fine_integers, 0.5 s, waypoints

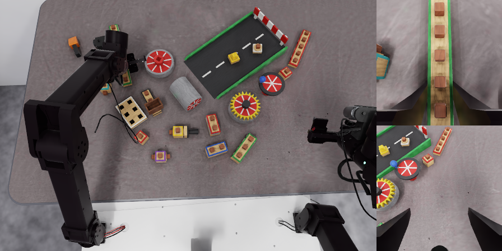R 245 -335 191, 68 -8 -72, -13 -99 -1, 79. L 533 239 17, 48 11 -87, 23 -97 1, 31. Camera 76 32 765, 30 -1 -95, -5 -100 0
24495,-33542,19073,28726,-1933,11487,7863,53330,23891,1679,-29653,-3477,-7898,3109

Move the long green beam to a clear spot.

29388,-29591,22850,30629,-3397,10655,4717,50935,17406,8217,-29384,-666,-8169,0
